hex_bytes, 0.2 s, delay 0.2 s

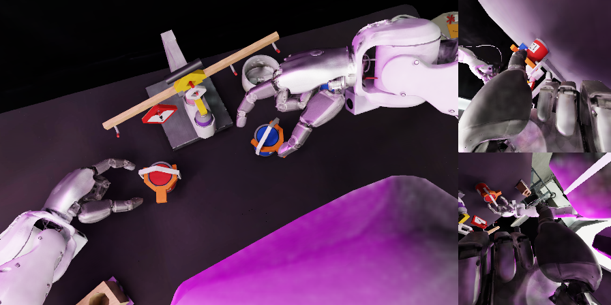R 59 530 214, -46 66 -59, 79 0 -62, 65, tips -50 -61 196, -47 -141 201, -24 -81 96, -2 -80 90, 17 -88 80. L -201 749 185, 79 58 18, -30 12 95, 65, tips -50 61 189, -50 143 195, -24 86 93, -4 87 86, 15 92 76. Camera 795, 0 94 33, 100 0 0

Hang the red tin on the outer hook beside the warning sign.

8008008008008008004898008008008008008008008008008008008008008008007F381483480F831877486800800800800800800800800800800800800800800800
